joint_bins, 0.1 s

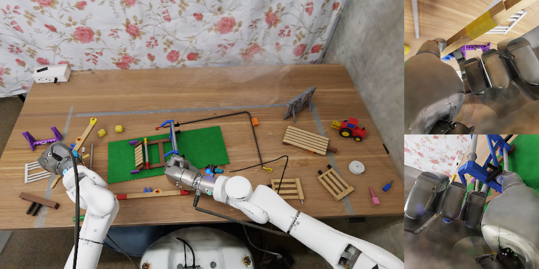R joints -46 -40 -50 -109 -153 11 -13, 505 56 59, 96 15 -25, 13 -99 -10, 12, tips -39 -155 236, -39 -174 237, -19 -147 138, 2 -149 134, 22 -157 126. L joints 62 16 12 -109 83 63 -26, 535 416 72, 31 12 -94, 27 94 20, 13, tips -67 158 223, -68 180 224, -35 155 127, -17 158 124, 2 165 116. Camera 33 -8 896, 56 -3 -83, -6 -100 0

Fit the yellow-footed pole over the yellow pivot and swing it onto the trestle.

128 128 128 128 128 128 128 0 128 128 128 128 128 128 128 128 128 128 128 128 128 128 128 133 135 131 124 136 117 130 0 128 128 128 128 128 128 128 128 128 128 128 128 128 128 128
